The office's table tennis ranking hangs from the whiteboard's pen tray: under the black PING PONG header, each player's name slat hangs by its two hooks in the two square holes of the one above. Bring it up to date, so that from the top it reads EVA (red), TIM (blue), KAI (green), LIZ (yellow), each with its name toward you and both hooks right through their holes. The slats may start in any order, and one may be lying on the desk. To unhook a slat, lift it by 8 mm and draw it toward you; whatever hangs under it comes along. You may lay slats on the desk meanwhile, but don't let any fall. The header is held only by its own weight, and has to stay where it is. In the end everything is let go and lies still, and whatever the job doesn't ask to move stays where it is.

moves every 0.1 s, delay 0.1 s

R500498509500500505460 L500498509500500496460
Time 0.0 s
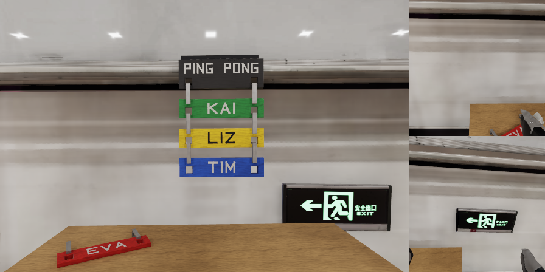C501 R579483322508495600599495491088 L423489322497502600600499503088

R500496517500499510460 L500496517500500491460
R498489525503499516472 L504489526503500484472
R496481529506499520491 L508483531506500480492
R495481528507499522500 L516483529507499478500
R495482525507500523500 L522486525507499477500
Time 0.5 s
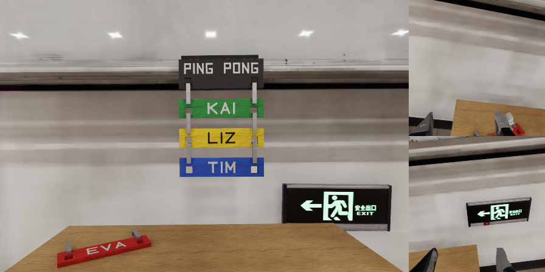C501 R577485332507502600599514493048 L426491332499509600598481503047

R494487519506500521500 L528494517506498478500
R494490516505500520500 L531498512505498480500
R495492512504500516500 L526498508505497483500
R494493511504500516500 L526499508505497483500
R493494511503500516500 L529502508504498483500
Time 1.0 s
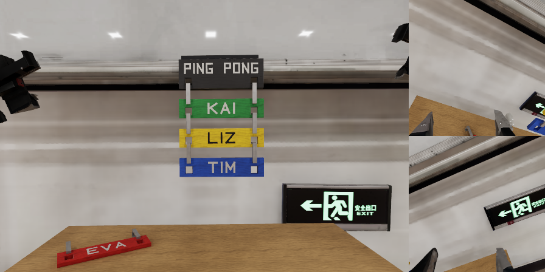C501 R574483340506501600591541494048 L439493339500507600590456503047

R494495510503500515500 L528502507504498484500
R494495510503501515500 L528502507503498483500
R493496511503500516500 L530504508503498482500
R493496510503500515500 L528505507502499483500
R493496510503500516500 L528506507502498483500
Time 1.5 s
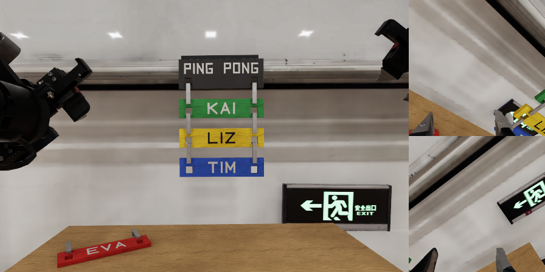C501 R571484345505503600579560494048 L454497342500505600577437503047

R493496511503500517500 L530507507502498483500
R494496510503500516500 L529507506502499484500
R493496510503500516500 L529507506502499484500
R493496511503500516500 L531508507501499483500
R493496510503500515500 L529509507501499485500
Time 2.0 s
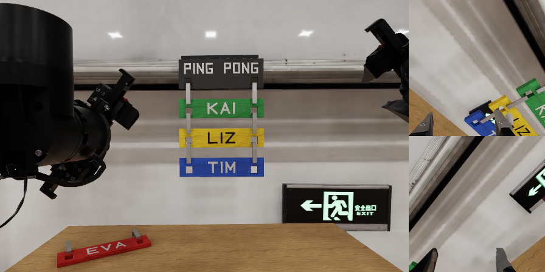C501 R567486350504503600561579495048 L471502347501503600559419502047

R493497510503500515500 L529510507501499484500
R493497511502500516500 L531510507500499484500
R494497510502500516500 L529509505500499485500
R493497510502500516500 L529511506500499485500
R492498511502500516500 L531513507500499485500
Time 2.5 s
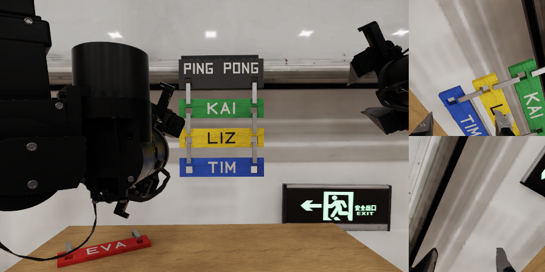C501 R563487355502504600541591496048 L486507350501502600538407501047

R493497510503500515500 L530512506500500486500
R493497510503500516500 L529512506499500486500
R493497510502500516500 L529512506499499486500
R493497510502500514500 L528511505499499487500
R496497506502500510500 L517508503500500491500
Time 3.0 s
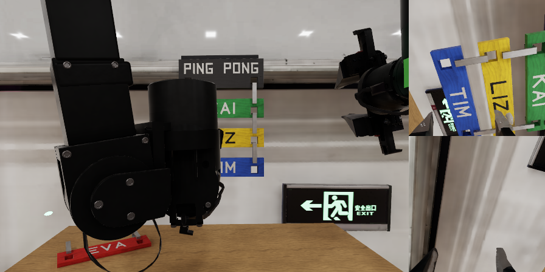C501 R559488360501504600519598496048 L501513354501501600516401501047

R497497506502500509500 L512506505500499493500
R496496506502500509500 L511505506500499494500
R495497506502500509500 L512504506500500494500
R496497505502500508500 L510505504499500495500
R497496505502501507500 L508504504499500496500
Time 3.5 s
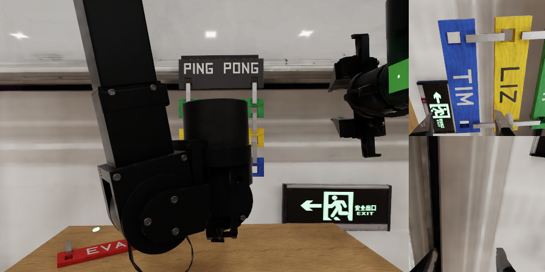C501 R558489362500504600507600496048 L507516356501501600505400501047

R498495503502501505500 L506503502
R499495502502501503500 L503503504
R501496501 L502503506
R501496500 L501503507
R500495500 L501502506
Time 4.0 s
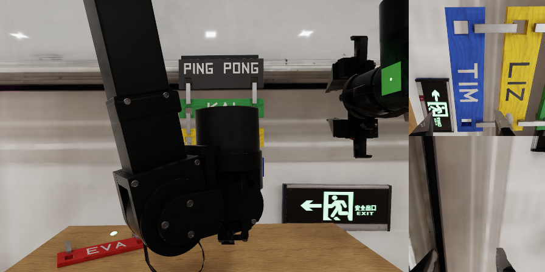C501 R557489363500504600500600496048 L510518358501501600502400501047

R500496500 L501501504
R500497500 L500500502
R500497500
R500498500
hold
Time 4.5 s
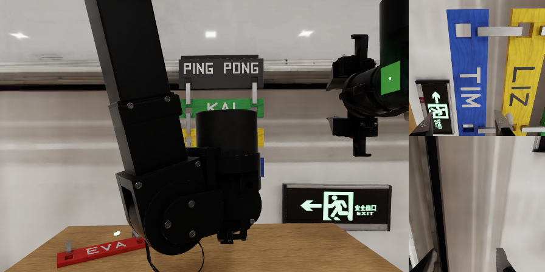C501 R557488363500503600500600497048 L509518360500501600502400501047

hold
L501499510
L501498520
L501498526501500499500
L500500524
L501501516
L503500512
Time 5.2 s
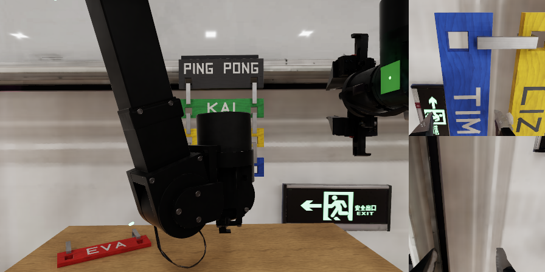C501 R557488363500502600500600498048 L509518368500501600501400501047

L502500511
L501500511
L501501508
L500500505500500500494
L500499503500500500493
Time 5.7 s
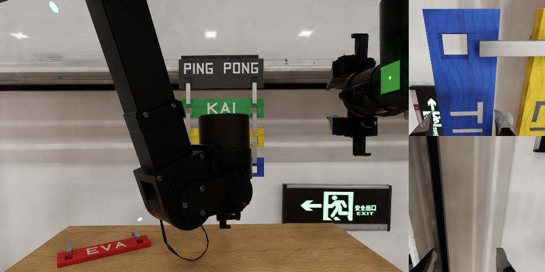C501 R557488363500502600500600498048 L509518373500501600501400501047

L501498502500500500477
L501499501500500500480
L501502500499500501486
L501501499499500501486
L501501499499500501486
L501497499
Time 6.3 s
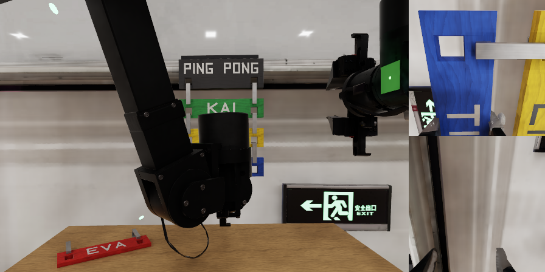C501 R557488363500502600500600498048 L509517374500501600500400501036

L501492498
L501492499
L501493499
L500494500
L500494500
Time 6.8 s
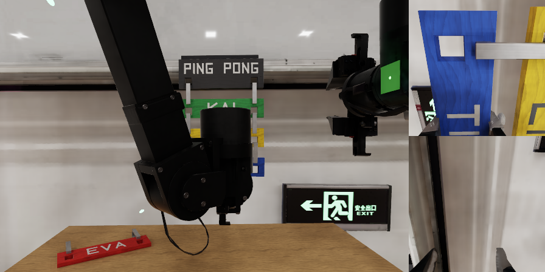C501 R557488363500502600500600498048 L510517374500503600502400503036

L500494500
L500494500
L500494500
L500495500
L500497500
L500498500
hold
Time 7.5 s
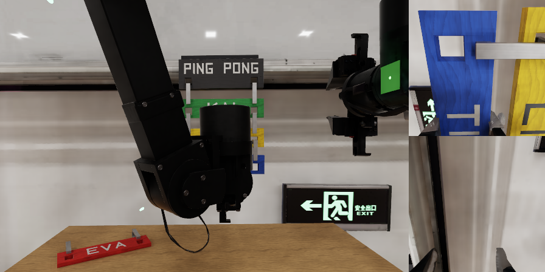C501 R557488363500502600500600498048 L510516374500502600502400502036

hold
hold
L499498500
L499497500500500498490
L499498498
L499500496
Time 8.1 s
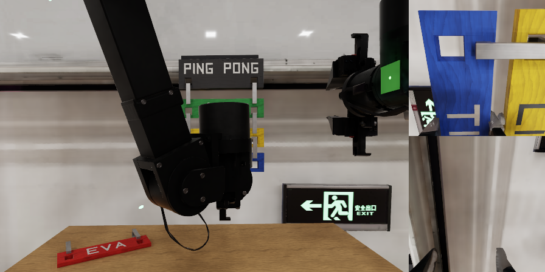C501 R557488363500502600500600498048 L509515374500501600501400501036

L500502493
L500501492
L499500492
L498500492
L498500493
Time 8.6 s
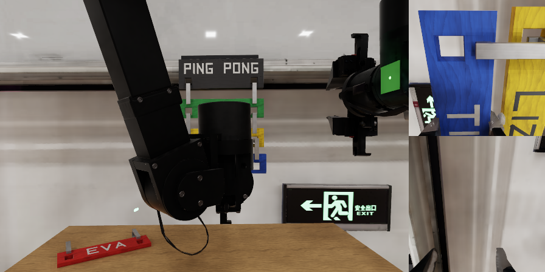C501 R557488363500502600500600498048 L510515370501502600501400502036

L499500493
L499500494
L499500497
hold
L498501501
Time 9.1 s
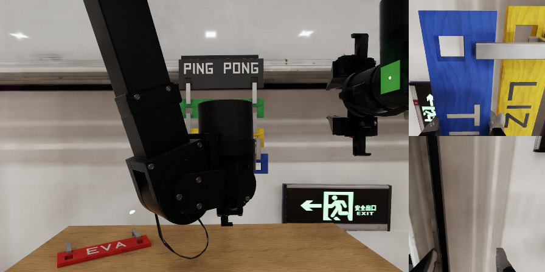C501 R557488363500502600500600498048 L510515368501501600500400501036

L498501501
hold
hold
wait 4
R489500500 L493499494
R477500499 L486497489
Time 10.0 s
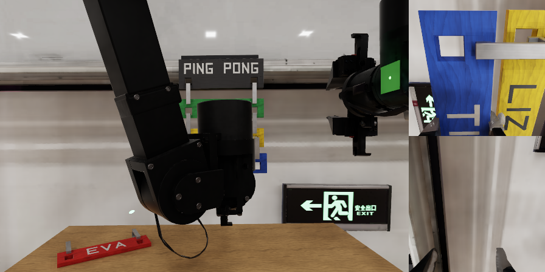C501 R556488363500502600500600498048 L509515368500502600500400502036

R467501499 L478488491
R465501499 L473481496
R464501499 L470478500
R465502498 L469479501
R465503498 L470480500
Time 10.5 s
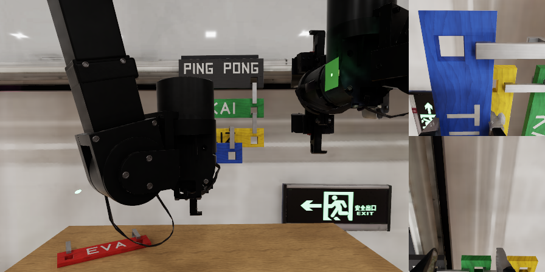C501 R539487363499501600500600499048 L496509365499502600500400502036

R464503498 L471480499
R477504499 L482487499
R477504499499500499500 L481487500
R472504500 L477486499499502502490
R462503498 L469481501
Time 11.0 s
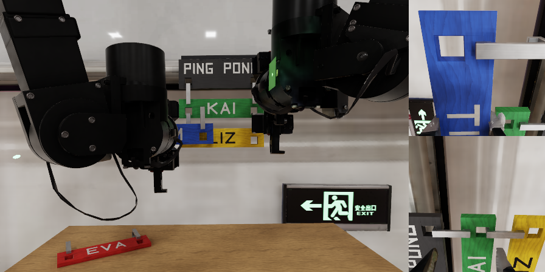C501 R525487362500501600500600499048 L484500364499501600499400501036

R475504498 L481489500
R483505501 L483491500
R485505504 L482491499499503502490
R484505503 L478487500
R486505502 L483490500
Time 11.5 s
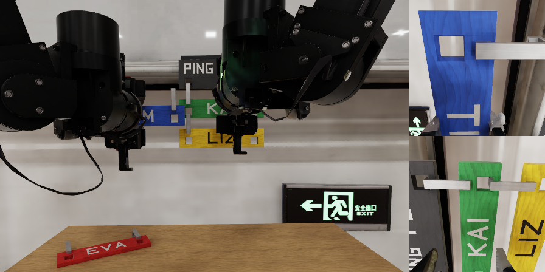C501 R513487362499500600500600500048 L471492365499500600499400500036

R491505502 L490495500
R495505503 L492497500
R499505504 L493498500
R500505505 L495498500
R501505505 L495499500
